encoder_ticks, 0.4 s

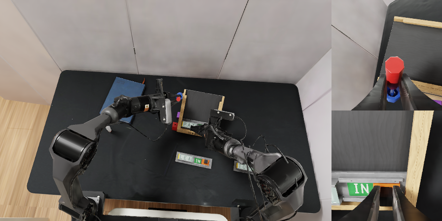R joints 37 103 -49 -53 29 91, 337 -156 76, 50 -8 -86, -15 -99 0, 14. L joints -22 112 -66 77 -40 -15, 411 -9 197, 40 -83 -39, -82 -12 -56, 14. Camera -15 18 1012, 41 2 -91, 5 -100 1
2472,3215,1496,1443,2382,3079,14,1793,3319,1293,2922,1598,1876,14

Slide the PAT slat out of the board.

2419,3219,1396,1568,2423,2910,12,1793,3320,1296,2921,1611,1871,0
